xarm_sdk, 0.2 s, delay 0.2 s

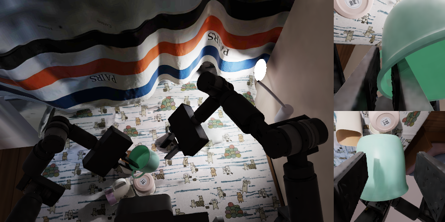R 339 -63 272, -29 63 -72, -96 -23 18, 41. L 306 57 238, -27 -65 -71, 54 -72 45, 9. Camera -46 -44 1233, 49 -3 -87, -11 -99 -2
right.set_servo_cartesian([338.6, -63.4, 271.6, 166.0, 42.3, -85.9])
right.set_gripper_position(401)
left.set_servo_cartesian([306.0, 57.0, 238.0, 147.9, 32.9, 18.0])
left.set_gripper_position(90)

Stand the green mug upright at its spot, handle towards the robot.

right.set_gripper_position(392)
left.set_servo_cartesian([398.0, 201.7, 180.3, 163.8, 27.6, 53.6])
left.set_gripper_position(0)
